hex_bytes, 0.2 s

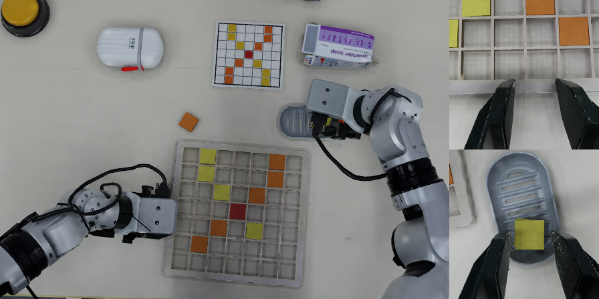R 150 837 204, -43 90 11, 25 1 97, 34. L -106 846 41, 59 80 -6, -10 0 -99, 34. Camera 864, -2 98 18, 100 2 0

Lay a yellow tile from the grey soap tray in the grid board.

80080080080080080096880C7FF7FD800800800963
